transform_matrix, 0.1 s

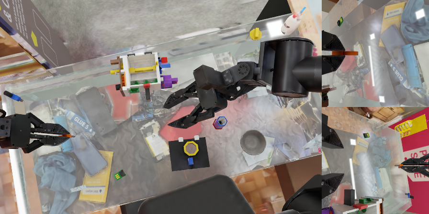R 310 -39 96, -10 79 -60, 99 0 -16, 48. L 327 262 83, -13 -60 -79, 98 -21 0, 8. Camera 167 23 961, 20 -5 -98, -24 -97 0
right matrix: 0.129 0.987 -0.100 0.310 0.611 0.000 0.792 -0.039 0.781 -0.163 -0.603 0.096; gripper: 0.048
left matrix: 0.166 0.978 -0.127 0.327 0.771 -0.209 -0.601 0.262 -0.615 0.001 -0.789 0.083; gripper: 0.008

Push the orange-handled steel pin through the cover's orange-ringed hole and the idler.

right matrix: 0.135 0.986 -0.093 0.314 0.603 -0.008 0.798 -0.045 0.786 -0.164 -0.596 0.098
left matrix: 0.059 0.996 -0.067 0.343 0.705 -0.089 -0.703 0.254 -0.706 -0.006 -0.708 0.094; gripper: 0.000
